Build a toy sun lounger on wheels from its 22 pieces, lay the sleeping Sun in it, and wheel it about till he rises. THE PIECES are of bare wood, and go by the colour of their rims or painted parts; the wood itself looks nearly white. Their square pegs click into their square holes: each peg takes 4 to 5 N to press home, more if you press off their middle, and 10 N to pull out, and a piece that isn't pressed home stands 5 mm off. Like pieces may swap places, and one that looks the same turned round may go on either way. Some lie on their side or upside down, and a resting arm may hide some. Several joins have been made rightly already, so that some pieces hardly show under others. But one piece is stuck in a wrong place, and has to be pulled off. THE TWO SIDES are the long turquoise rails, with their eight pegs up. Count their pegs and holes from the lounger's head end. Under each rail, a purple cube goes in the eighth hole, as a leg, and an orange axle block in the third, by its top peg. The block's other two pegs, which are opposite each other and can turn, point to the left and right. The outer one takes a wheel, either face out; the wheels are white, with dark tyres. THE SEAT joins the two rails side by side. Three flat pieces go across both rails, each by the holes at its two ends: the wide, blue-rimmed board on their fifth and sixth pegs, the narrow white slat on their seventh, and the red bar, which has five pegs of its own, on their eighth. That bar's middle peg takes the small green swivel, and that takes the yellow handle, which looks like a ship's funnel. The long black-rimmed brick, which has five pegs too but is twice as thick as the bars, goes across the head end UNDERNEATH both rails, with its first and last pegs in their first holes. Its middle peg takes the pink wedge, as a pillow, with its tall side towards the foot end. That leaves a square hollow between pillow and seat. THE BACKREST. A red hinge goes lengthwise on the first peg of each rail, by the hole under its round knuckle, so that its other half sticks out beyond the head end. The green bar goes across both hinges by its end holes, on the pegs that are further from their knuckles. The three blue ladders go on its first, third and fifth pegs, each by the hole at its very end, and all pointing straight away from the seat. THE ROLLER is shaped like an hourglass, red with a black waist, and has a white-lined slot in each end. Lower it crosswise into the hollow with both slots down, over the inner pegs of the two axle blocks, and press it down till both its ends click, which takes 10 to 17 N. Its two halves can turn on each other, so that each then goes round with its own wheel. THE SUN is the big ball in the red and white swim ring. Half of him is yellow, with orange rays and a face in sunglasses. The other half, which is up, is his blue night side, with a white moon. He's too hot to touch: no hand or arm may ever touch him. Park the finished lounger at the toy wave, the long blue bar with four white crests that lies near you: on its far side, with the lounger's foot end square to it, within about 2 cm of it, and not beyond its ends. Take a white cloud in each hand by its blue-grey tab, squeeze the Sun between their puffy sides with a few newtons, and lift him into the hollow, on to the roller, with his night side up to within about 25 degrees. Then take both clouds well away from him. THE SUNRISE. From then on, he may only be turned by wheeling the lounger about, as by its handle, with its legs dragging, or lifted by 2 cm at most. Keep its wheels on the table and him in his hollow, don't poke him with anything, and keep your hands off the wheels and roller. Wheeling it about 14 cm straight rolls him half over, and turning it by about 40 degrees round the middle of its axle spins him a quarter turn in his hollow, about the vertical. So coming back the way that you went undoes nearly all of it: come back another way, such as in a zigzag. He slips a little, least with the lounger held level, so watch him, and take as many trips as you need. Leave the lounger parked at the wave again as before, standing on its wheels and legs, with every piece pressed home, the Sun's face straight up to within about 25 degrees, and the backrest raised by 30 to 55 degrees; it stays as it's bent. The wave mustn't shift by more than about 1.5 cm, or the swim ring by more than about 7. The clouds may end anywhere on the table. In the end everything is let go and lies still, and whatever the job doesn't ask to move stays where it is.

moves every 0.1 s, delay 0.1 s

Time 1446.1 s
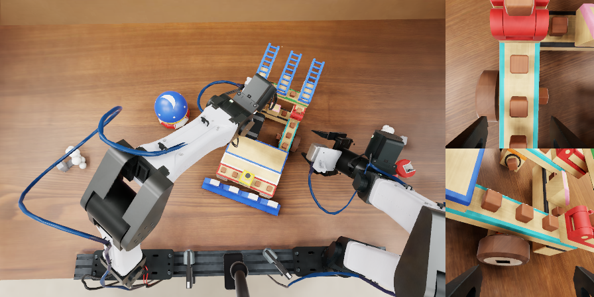C572 R557683318441552562528440575068 L514682332516591538592500462044

L498512493496499502500
L498512493496499502500
L499512494496499501500
L499511496497499501500
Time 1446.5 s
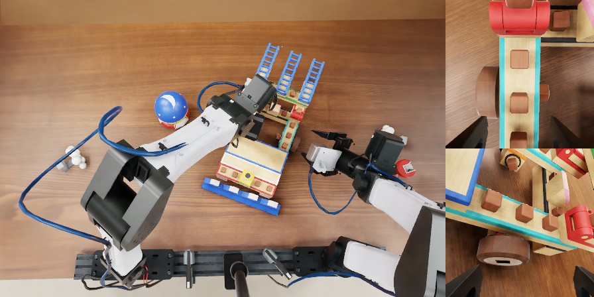C572 R557683318441552562528440575068 L514682332515592537592501461044

L498511496497499501500
L499510496497499501500
L499510496497499501500
L499510497
L499508497
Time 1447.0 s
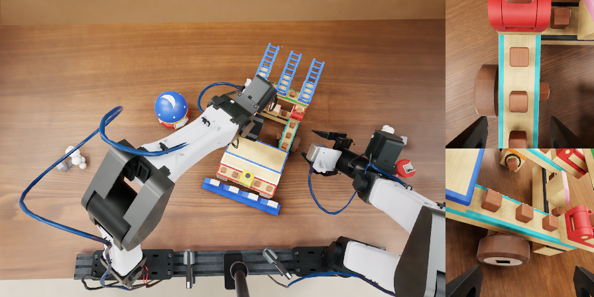C572 R557683318441552562528440575068 L514683331514592536593500462044

L499505498
L499503498
L500502498
L499502498
L499502499
L499502499
L499502499
L499502499
L499502499
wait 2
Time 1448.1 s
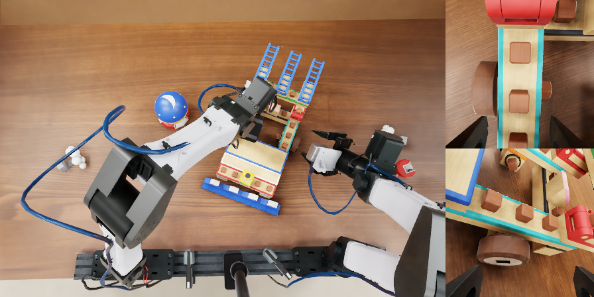C572 R557683318441552562528440575068 L514684331513593535593501463044

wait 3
L499502501
L499504501
L499504501
L500502502
L500500503
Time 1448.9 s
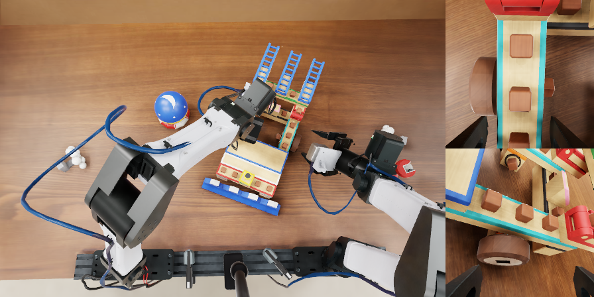C572 R557683318441552562528440575068 L513686330513593534593501463044

L500499503
L500498503
L500498503
L500498502
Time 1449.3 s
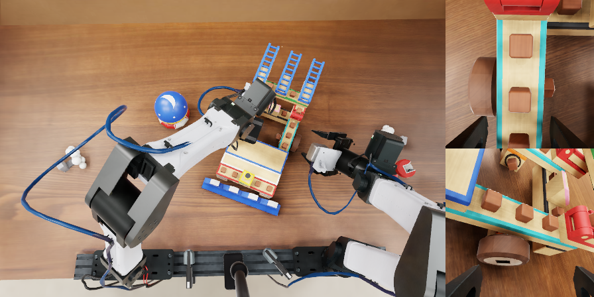C572 R557683318441552562528440575068 L513686330513593534593501463044

L501499501
L501499501
hold
L500499501500500500460
